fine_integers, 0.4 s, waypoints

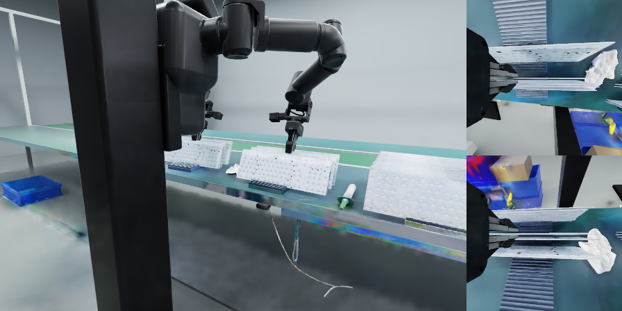R 349 -272 119, -44 1 -90, 90 -2 -44, 9. L 359 258 116, -42 -3 -91, -90 -8 42, 10. Camera -649 -621 321, 83 52 -21, 54 -84 0
34884,-27190,11919,-19909,-19381,4486,943,35923,25777,11593,20559,-18910,-4161,991

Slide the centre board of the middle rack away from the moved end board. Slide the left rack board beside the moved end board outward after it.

34691,-27138,11623,-20184,-19659,4122,916,35566,25695,11722,20815,-19142,-3807,1012
